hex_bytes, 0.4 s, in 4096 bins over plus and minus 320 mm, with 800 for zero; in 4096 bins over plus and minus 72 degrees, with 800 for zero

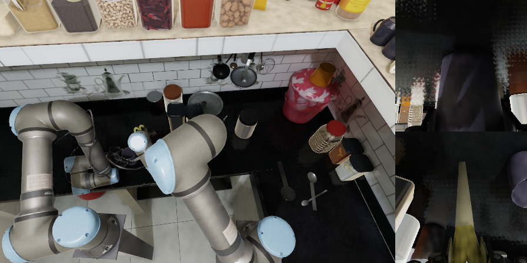R -258 973 597, -14 82 55, -90 12 -42, 37. L -365 1128 560, 78 48 40, -46 0 89, 73. Camera 1199, 2 84 55, 100 -3 0

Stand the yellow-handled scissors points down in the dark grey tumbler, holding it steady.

6AC9EA6F66BF6C27FEFED8008008008008008009D9
